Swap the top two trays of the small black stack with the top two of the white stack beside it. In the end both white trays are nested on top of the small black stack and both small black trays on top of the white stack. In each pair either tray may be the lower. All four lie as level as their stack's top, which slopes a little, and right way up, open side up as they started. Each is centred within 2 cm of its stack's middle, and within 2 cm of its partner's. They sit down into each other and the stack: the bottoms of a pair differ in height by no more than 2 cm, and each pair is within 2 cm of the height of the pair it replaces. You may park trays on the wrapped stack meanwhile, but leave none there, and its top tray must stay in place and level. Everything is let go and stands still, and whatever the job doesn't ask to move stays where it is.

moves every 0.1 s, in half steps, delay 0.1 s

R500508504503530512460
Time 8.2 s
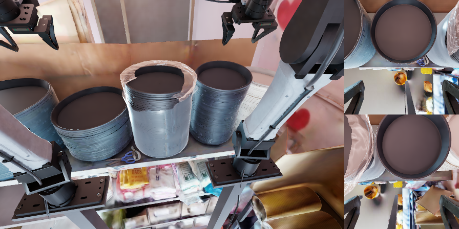C539 R556535386494587548599499515098 L407533365490587548599502517098

R500518507507560526460
R499530503509592539460
R497528502513612549477
R495526503515622552486
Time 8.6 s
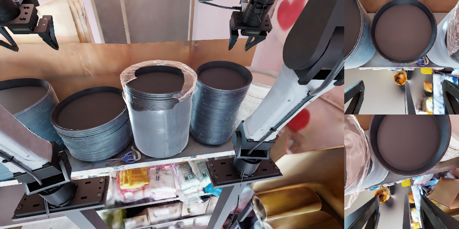C539 R555541384497588548599510488044 L407533365490587548599502517098

R498526504516628554500
R498526504514630555500
R499526503514630555500
R499526503514630555500
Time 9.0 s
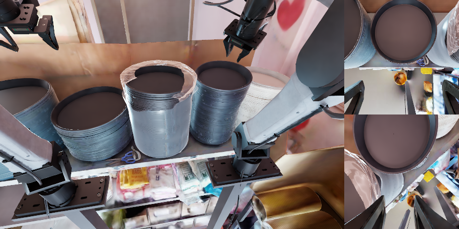C539 R552547381504587549572532438036 L407533365490587548599502517098

R501528502515630552500
R498532501514624551500
R497534499513620549500
R497534495510592537500
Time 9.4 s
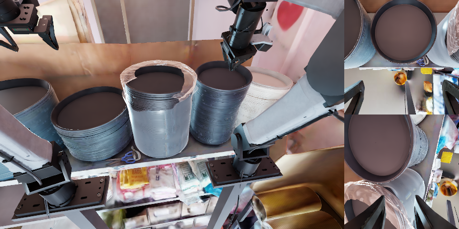C539 R549554380511588546517544412036 L407533365490587548599502517098

R496532493506566524500
R501518497506540513500
R504506502506524506500
R508498505507514500500
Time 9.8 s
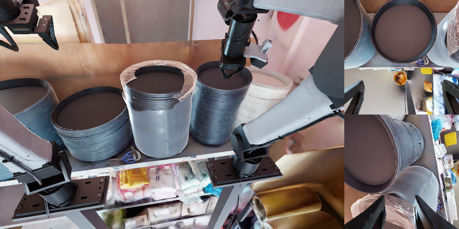C539 R547559379513589543484544412036 L407533365490587548599502517098

R507496503506508498500
R506498501505506497500
R506498501503504498500
R506500501
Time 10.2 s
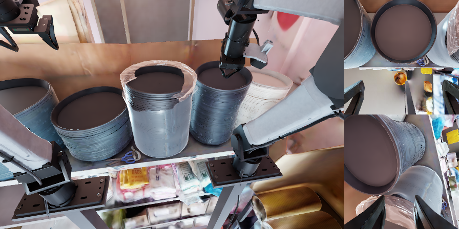C539 R547558379514589544480546413036 L407533365490587548599502517098

R506500501
hold
hold
hold
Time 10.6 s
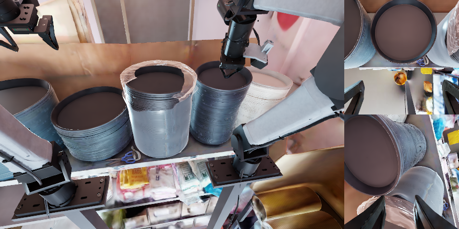C539 R548558380515588545480547414036 L407533365490587548599502517098

hold
R500522529508498502500
R500542559516496502500
R506578575514496503500
R509594584511496502500
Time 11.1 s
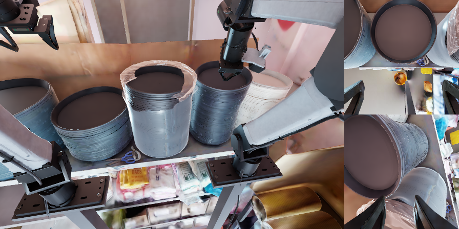C539 R549564382516587546479549415036 L407533365490587548599502517098

R508596576507496503500
R504588564504494502500
R501562545502494503500
R500544529499494503500
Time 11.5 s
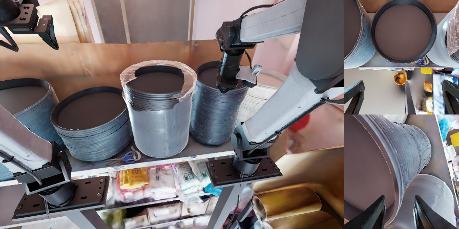C539 R552581390517588544478547415036 L407533365490587548599502517098

R498522518
R495512510499494503500
R494508506499494503500
R495508503498496504500
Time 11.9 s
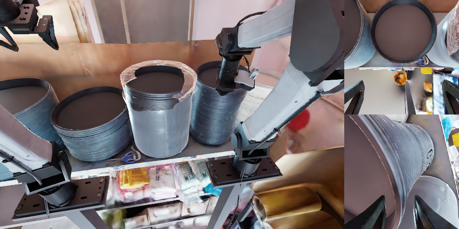C539 R552584392517588545478548415036 L407533365490587548599502517098

R494508502497496502500
R494508502497496502500
R494506502
R497504502
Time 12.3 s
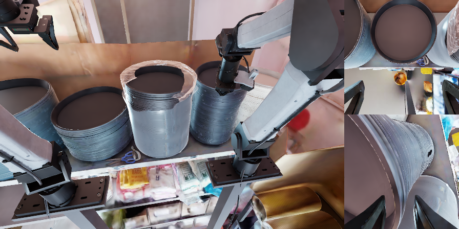C539 R552585393516588545479547415036 L407533365490587548599502517098

hold
hold
hold
R501498502500500500464
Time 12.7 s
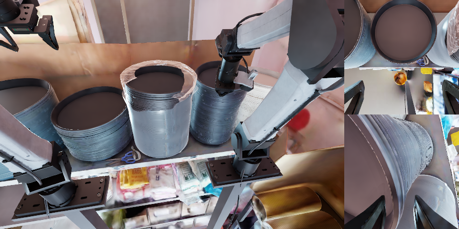C539 R551585393515588544480547414036 L407533365490587548599502517098

R500498504500500500464
R499498503500500500484
R500498500500500500489
R499490498500500500489
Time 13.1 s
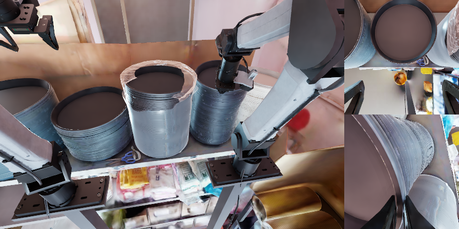C539 R551585393515588545480547414012 L407533365490587548599502517098

R501480497500500500489
R500466496
R498450494
R498456497
R498462501
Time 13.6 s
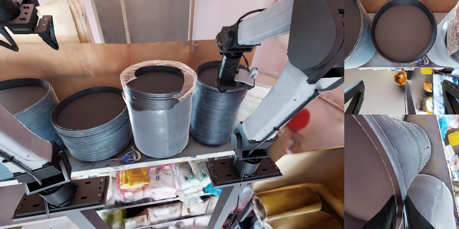C539 R552583392515590542480544413012 L407533365490587548599502517098

R499470506507500500490
R498472508510500501490
R498472508510500501490
R498474508510500501490
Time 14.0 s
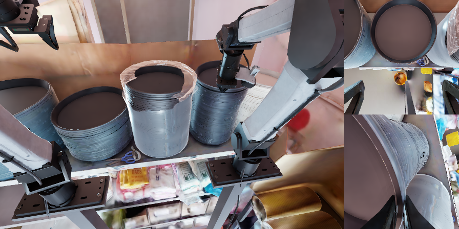C539 R552582391515590541480543412012 L407533365490587548599502517098

R498476508510500501490
R498480511507500500490
R499488510
R500496507
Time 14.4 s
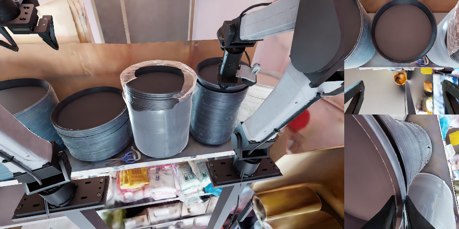C539 R552579392515589544480546414012 L407533365490587548599502517098

hold
R501504502
R503504501
R503504501
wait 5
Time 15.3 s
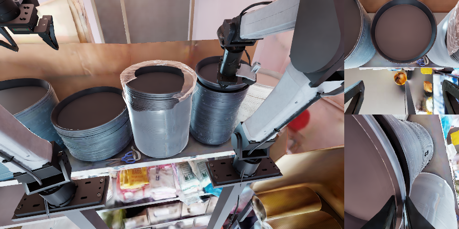C539 R551579392515589544480546414012 L407533365490587548599502517098

hold
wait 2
R500480488496500498490
R498458478490500499490
R481432479492490498490
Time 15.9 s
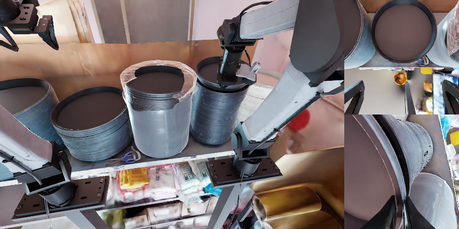C539 R551578392515589543480545413012 L407533365490587548599502517098

R462416482494482499490
R427436476493462500490
R405458471490448499490
R394480469487436499490
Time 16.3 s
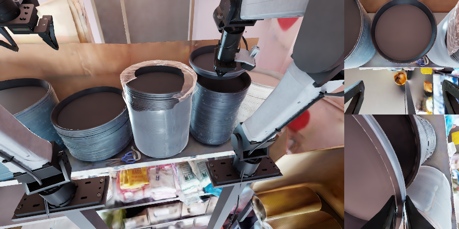C539 R544565392510588546490547412012 L407533365490587548599502517098

R390490474487428501490
R394494483485424503490
R394494490485422503490
R387490499488424503490
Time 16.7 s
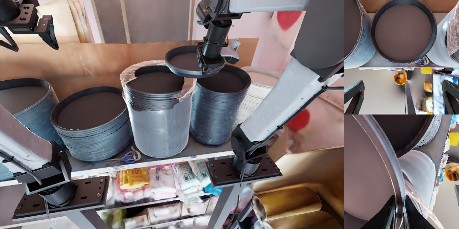C539 R528563390496590543521542412012 L407533365490587548599502517098

R382490505491428504490
R381502511494436506490
R381514515497446507490
R412540512497460507490
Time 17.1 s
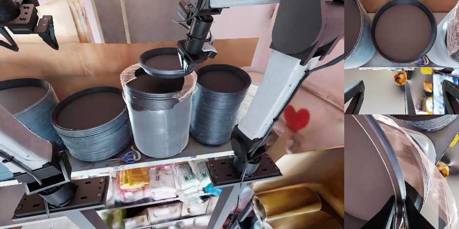C539 R511563393483592535550539423012 L407533365490587548599502517098

R437556513500472507490
R468558506500484507490
R484562498497492507490
R492552491495496503490
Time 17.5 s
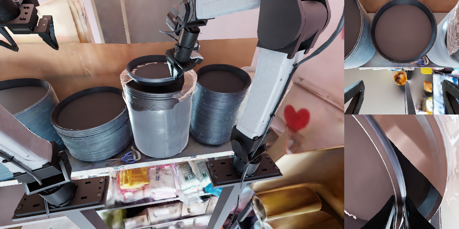C539 R503571395478592532560538430012 L407533365490587548599502517098

R492540488493496504490
R492524491496496505490
R493514493496498505490
R492510491496496505490
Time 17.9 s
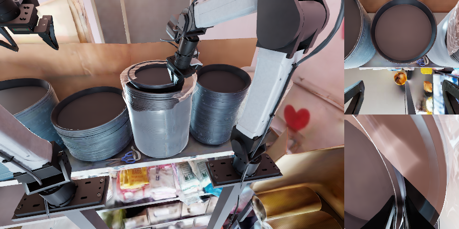C539 R503577394479593531561537430012 L407533365490587548599502517098

R492510491496498505490
R492510488494496506490
R492510488493498504490
R495508489495498503490
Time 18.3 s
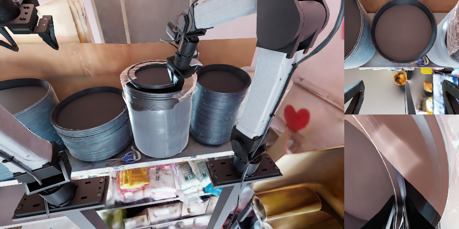C539 R503577394478593531561537430012 L407533365490587548599502517098

R496504493
R500504496
hold
hold
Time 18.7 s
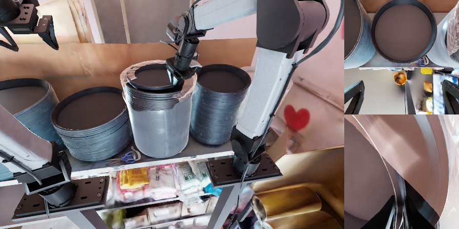C539 R502578393477593529561537430012 L407533365490587548599502517098

hold
hold
R500500500500500500527
R500500500500500500527
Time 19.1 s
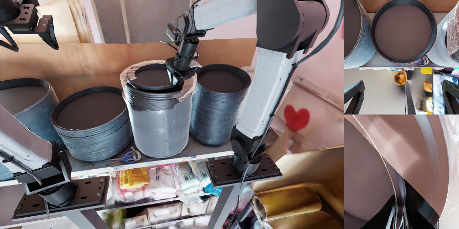C539 R502578393477593529561537430014 L407533365490587548599502517098

R502500499500500500521
R504502495
R506502494
R506504494
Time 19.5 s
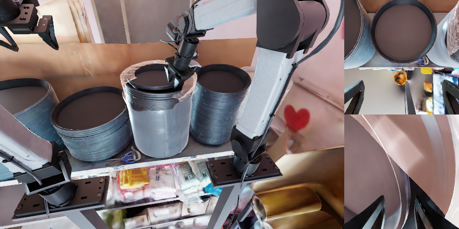C539 R501577394475592530560539430038 L407533365490587548599502517098

R517486479492500495500
R527468464488500493500
R553438463491504494500
R572408475499512498500
R611410495507524503500
